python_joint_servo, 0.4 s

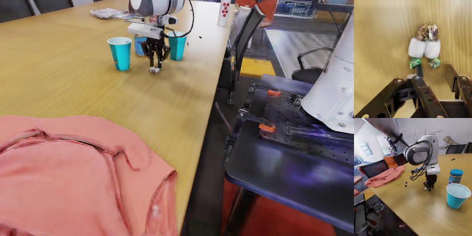R joints 3 49 -18 -101 24 148 62, 625 -164 19, 0 -1 -100, 100 -4 0, 37. Camera 189 584 378, 31 -74 -60, -90 -43 5
arm.servo_j([0.045, 0.860, -0.307, -1.763, 0.422, 2.579, 1.075])
arm.gripper.move(0.037)

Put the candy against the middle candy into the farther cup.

arm.servo_j([0.047, 0.855, -0.308, -1.770, 0.420, 2.578, 1.074])
arm.gripper.move(0.036)
